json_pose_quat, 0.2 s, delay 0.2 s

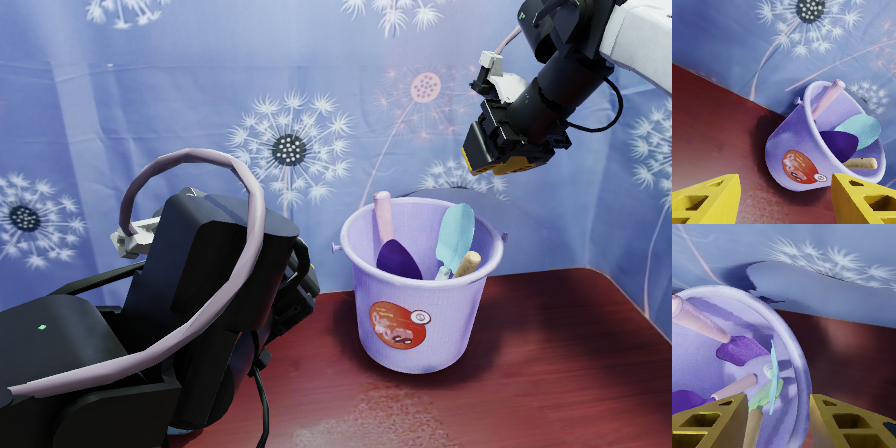R 426 -209 262, 47 25 -85, 19 -97 -18, 31. L 226 91 266, 91 -24 -35, 3 -79 61, 45. Camera -163 88 563, 84 -14 -53, -17 -99 0
{"right": {"position": [0.426, -0.209, 0.262], "rotation": [0.113, -0.959, -0.069, -0.252], "gripper": 0.031}, "left": {"position": [0.226, 0.091, 0.266], "rotation": [0.265, 0.800, 0.184, 0.506], "gripper": 0.045}}

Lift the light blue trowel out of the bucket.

{"right": {"position": [0.428, -0.203, 0.247], "rotation": [0.126, -0.959, -0.065, -0.246], "gripper": 0.030}, "left": {"position": [0.227, 0.095, 0.271], "rotation": [0.263, 0.793, 0.197, 0.513]}}
